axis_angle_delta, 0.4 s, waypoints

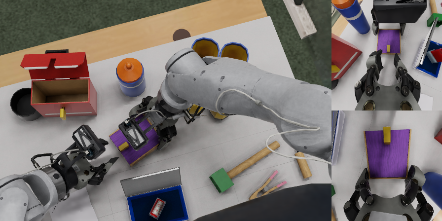R 428 19 14, -18 48 -86, 94 34 0, 103. L 388 122 75, 32 -75 -59, -92 -39 0, 30. Camera 193 38 1048, 26 -7 -96, -28 -96 0

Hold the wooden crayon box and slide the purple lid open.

right position: 0.4 -0.2 -0.1; rotation: -0.23 -0.08 0.97 3.1; gripper: 6.2
left position: 0.0 0.0 0.0; rotation: 0.87 -0.46 0.17 0.1
